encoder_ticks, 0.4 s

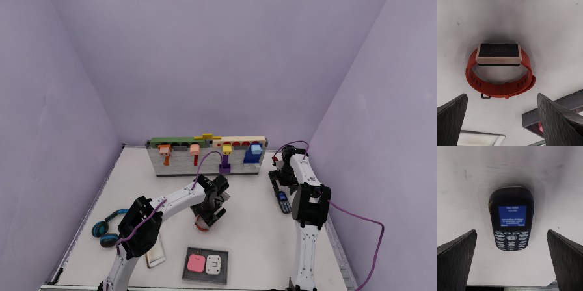R joints -6 141 127 -77 1 -15, 436 -366 47, -2 -1 -100, 14 -99 0, 75. L joints -45 126 101 -63 0 0, 288 25 49, 3 -4 -100, -70 -72 1, 75. Camera -46 -24 880, 69 -1 -72, 1 -100 3
1978,3653,3495,1167,2062,1876,75,1542,3482,3203,1331,2053,2051,75

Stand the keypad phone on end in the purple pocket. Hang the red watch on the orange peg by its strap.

1977,3647,3479,1178,2063,1877,76,1541,3482,3208,1330,2041,2054,76
